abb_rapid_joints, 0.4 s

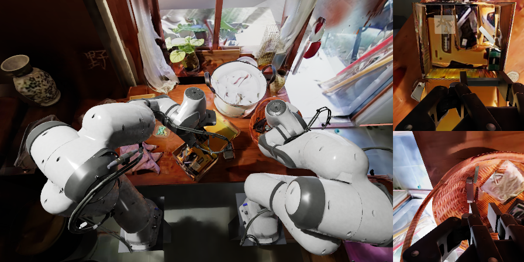R joints -9 -36 -8 -174 -49 149 31, 328 -413 182, 21 -40 -89, 20 91 -36, 21. L joints -50 -15 10 -152 3 137 4, 308 9 181, -1 -1 -100, 74 67 -1, 46. Camera -181 28 1105, 50 -2 -87, -5 -100 0
T_ROB_R: MoveAbsJ [-9.5,-35.7,-7.7,-173.7,-48.6,148.7,31.4], vmax, fine, tool0;
T_ROB_R: g_MoveTo 20.7;
T_ROB_L: MoveAbsJ [-50.4,-14.7,9.6,-151.6,2.8,137.0,3.7], vmax, fine, tool0;
T_ROB_L: g_MoveTo 45.8;

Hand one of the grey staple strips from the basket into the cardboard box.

T_ROB_R: MoveAbsJ [-16.8,-23.6,-6.0,-171.3,-60.1,159.5,39.7], vmax, fine, tool0;
T_ROB_L: MoveAbsJ [-50.1,-14.3,9.3,-151.3,3.1,137.0,3.1], vmax, fine, tool0;
T_ROB_L: g_MoveTo 5.8;
